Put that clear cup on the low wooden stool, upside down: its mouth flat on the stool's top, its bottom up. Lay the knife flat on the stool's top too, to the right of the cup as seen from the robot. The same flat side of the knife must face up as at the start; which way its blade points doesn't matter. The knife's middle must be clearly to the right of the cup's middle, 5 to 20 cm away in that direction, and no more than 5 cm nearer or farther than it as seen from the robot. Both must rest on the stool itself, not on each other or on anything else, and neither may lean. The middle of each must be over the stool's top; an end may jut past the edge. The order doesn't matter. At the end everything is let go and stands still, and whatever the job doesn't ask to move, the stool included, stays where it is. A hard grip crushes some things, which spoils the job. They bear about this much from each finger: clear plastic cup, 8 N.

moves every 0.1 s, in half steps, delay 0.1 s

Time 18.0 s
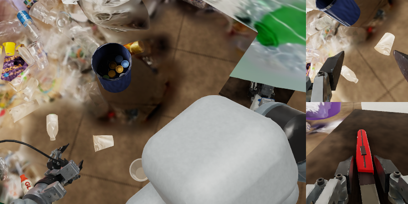C572 R600833391521544588597500477033e624742268 L437806309526566571559548435069e405697190

R490482468 L586570460488488474506
R482476456 L587576458488486474506
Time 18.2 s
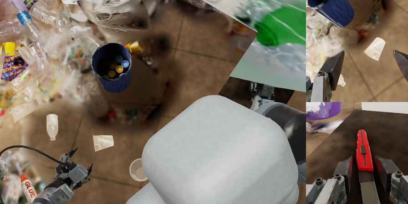C572 R599832389521544588597500477034e624741267 L445812306528565570565541436070e404699192

R454470449499494502505 L590580455488486474507
R436464449499488502505e517468480 L591580454488486474500
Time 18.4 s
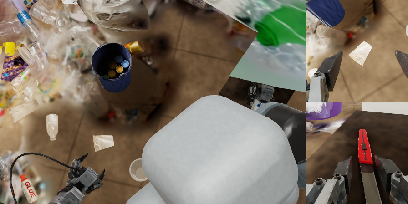C572 R597830384520544588598500478034e625738264 L454819303531565569572532438075e404704196

R412462449497484500510e517472489 L590578455487484476505e513566519
R398462453497480500508 L588578454485484474500e518570515
